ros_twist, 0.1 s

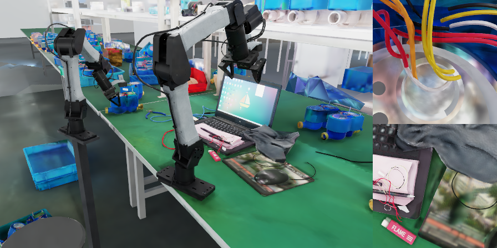R 270 -352 318, 47 0 -88, 0 -100 0, 98. L 301 413 68, 39 -22 -90, -43 -90 3, 98. Camera -626 -832 544, 72 59 -37, 64 -77 0

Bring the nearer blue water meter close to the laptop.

right_twist: {linear: {x: 0.000, y: 0.000, z: 0.000}, angular: {x: 0.00, y: 0.00, z: 0.00}}
right_gripper: {position: 0.098}
left_twist: {linear: {x: 0.000, y: 0.000, z: 0.000}, angular: {x: -0.03, y: 0.02, z: -0.01}}
left_gripper: {position: 0.098}
